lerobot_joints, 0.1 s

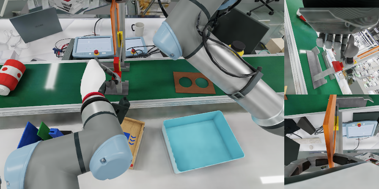R joints 64 -25 88 -48 -244 23, 720 62 554, 50 -10 -86, 9 99 -6, 3, tips -25 110 199, -22 129 203, -33 93 138, -54 91 136, -77 93 132. L joints -15 -137 -128 -42 330 159, 577 74 370, 63 -59 -50, 68 73 0, 0, tips 4 121 187, 7 136 190, 21 107 130, 41 110 127, 63 116 119. Camera 182 11 825, 56 -6 -83, -4 -100 5
{"right_j1.pos": 63.7, "right_j2.pos": -25.0, "right_j3.pos": 87.7, "right_j4.pos": -48.5, "right_j5.pos": -244.5, "right_j6.pos": 22.7, "right_grip.pos": 3, "right_thumb_x.pos": -24.6, "right_thumb_y.pos": 110.4, "right_thumb_z.pos": 198.7, "right_index_x.pos": -22.2, "right_index_y.pos": 129.2, "right_index_z.pos": 203.1, "right_middle_x.pos": -33.3, "right_middle_y.pos": 93.0, "right_middle_z.pos": 137.8, "right_ring_x.pos": -54.1, "right_ring_y.pos": 90.8, "right_ring_z.pos": 136.1, "right_little_x.pos": -76.9, "right_little_y.pos": 93.2, "right_little_z.pos": 131.9, "left_j1.pos": -14.9, "left_j2.pos": -137.4, "left_j3.pos": -128.2, "left_j4.pos": -41.7, "left_j5.pos": 329.7, "left_j6.pos": 159.2, "left_grip.pos": 0, "left_thumb_x.pos": 3.7, "left_thumb_y.pos": 120.7, "left_thumb_z.pos": 187.3, "left_index_x.pos": 7.2, "left_index_y.pos": 136.1, "left_index_z.pos": 190.5, "left_middle_x.pos": 20.7, "left_middle_y.pos": 106.6, "left_middle_z.pos": 130.4, "left_ring_x.pos": 41.3, "left_ring_y.pos": 109.5, "left_ring_z.pos": 126.7, "left_little_x.pos": 62.7, "left_little_y.pos": 115.6, "left_little_z.pos": 119.1}

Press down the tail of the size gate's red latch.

{"right_j1.pos": 63.7, "right_j2.pos": -25.0, "right_j3.pos": 87.7, "right_j4.pos": -48.5, "right_j5.pos": -244.5, "right_j6.pos": 22.7, "right_grip.pos": 0, "right_thumb_x.pos": -24.7, "right_thumb_y.pos": 109.9, "right_thumb_z.pos": 199.1, "right_index_x.pos": -22.2, "right_index_y.pos": 129.2, "right_index_z.pos": 203.1, "right_middle_x.pos": -33.3, "right_middle_y.pos": 93.0, "right_middle_z.pos": 137.9, "right_ring_x.pos": -54.1, "right_ring_y.pos": 90.8, "right_ring_z.pos": 136.3, "right_little_x.pos": -76.9, "right_little_y.pos": 93.2, "right_little_z.pos": 131.8, "left_j1.pos": -14.7, "left_j2.pos": -137.7, "left_j3.pos": -128.0, "left_j4.pos": -41.3, "left_j5.pos": 329.7, "left_j6.pos": 159.2, "left_grip.pos": 0, "left_thumb_x.pos": 3.7, "left_thumb_y.pos": 120.6, "left_thumb_z.pos": 187.5, "left_index_x.pos": 7.2, "left_index_y.pos": 135.7, "left_index_z.pos": 190.2, "left_middle_x.pos": 20.7, "left_middle_y.pos": 106.6, "left_middle_z.pos": 130.2, "left_ring_x.pos": 41.2, "left_ring_y.pos": 109.5, "left_ring_z.pos": 126.6, "left_little_x.pos": 62.6, "left_little_y.pos": 115.6, "left_little_z.pos": 118.9}
